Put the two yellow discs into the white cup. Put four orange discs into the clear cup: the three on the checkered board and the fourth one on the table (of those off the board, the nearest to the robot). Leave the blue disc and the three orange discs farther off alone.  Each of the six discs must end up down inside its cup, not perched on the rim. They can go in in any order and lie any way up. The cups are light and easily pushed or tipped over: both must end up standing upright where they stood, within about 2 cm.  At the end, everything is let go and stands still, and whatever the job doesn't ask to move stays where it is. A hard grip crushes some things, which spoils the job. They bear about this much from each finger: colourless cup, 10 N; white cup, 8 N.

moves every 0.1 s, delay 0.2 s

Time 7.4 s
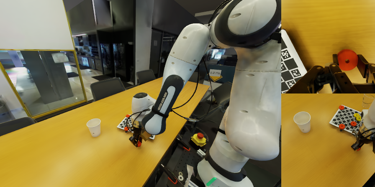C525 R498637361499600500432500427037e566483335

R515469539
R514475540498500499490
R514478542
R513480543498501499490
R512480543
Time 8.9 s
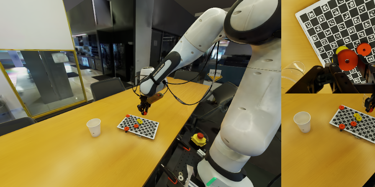C525 R510615410500600503427502431037e576481338

R505488543496500500490
R505489543496500500490
R505491544496500500490
R505492544496499501490
R503496531496499501490
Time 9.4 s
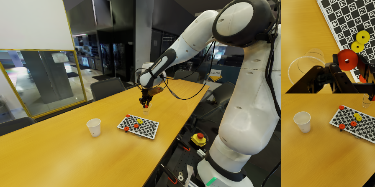C525 R513610427501600504426503433037e575483343

R502499529496499501490
R501501525496499501490
R501502524496498501490
R501502518496498501490
R501506514496498502490
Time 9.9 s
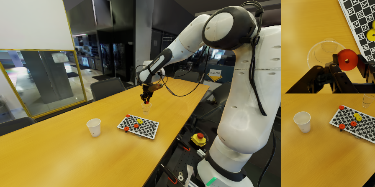C525 R515609438502600504425504434037e573486349

R500508510496498502490
R500509508496498502490
R499509507496498502490
R499508507496498502490
R499508506497498502490
